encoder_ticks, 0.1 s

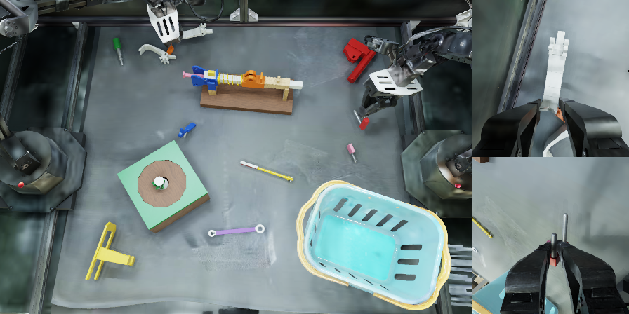R joints -64 -15 57 39 53 -17, 131 -280 68, -21 45 -87, 27 -83 -49, 5. L joints 52 19 12 -5 42 36, 361 171 47, 17 -22 -96, -94 -31 -10, 21. Camera -248 -5 862, 32 2 -95, 2 -100 -2
1321,1879,2696,2492,2655,1849,5,2637,2269,2183,1994,2530,2462,21

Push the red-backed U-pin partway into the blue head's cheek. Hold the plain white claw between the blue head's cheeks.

1433,1894,2644,2502,2605,1962,0,2641,2185,2247,1984,2550,2475,0
